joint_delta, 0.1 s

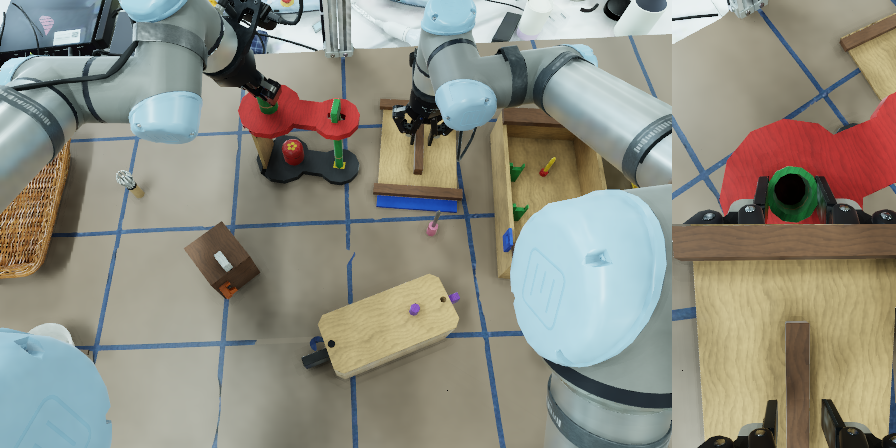R joints 96 -49 77 -119 -91 13, 710 -165 56, 1 0 -100, -13 -99 0, 34. L joints -94 -114 -87 -48 79 28, 707 136 216, 31 -21 -93, -57 -82 0, 35. Camera 174 -3 817, 41 3 -91, -3 -100 -4

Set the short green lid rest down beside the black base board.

R500500500500500500499 L500506506488500500466
